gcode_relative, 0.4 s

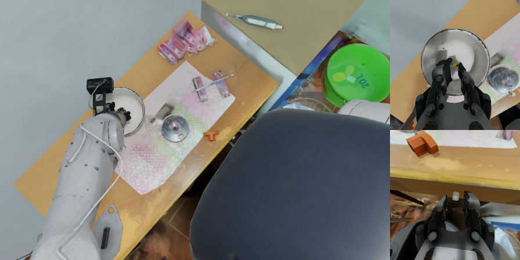R 197 -205 35, 91 3 -42, 4 -100 0, 36. L 534 -31 171, 35 -36 -87, -72 -69 0, 12. Camera 198 25 1087, 12 -16 -98, -80 -59 0

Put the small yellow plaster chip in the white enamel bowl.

T1 G91 G1 X-9.9 Y-0.6 Z5.6 A0.0 B0.0 C0.0 S36.3
T2 G91 G1 X0.3 Y0.8 Z0.7 A0.0 B0.0 C0.0 S31.4
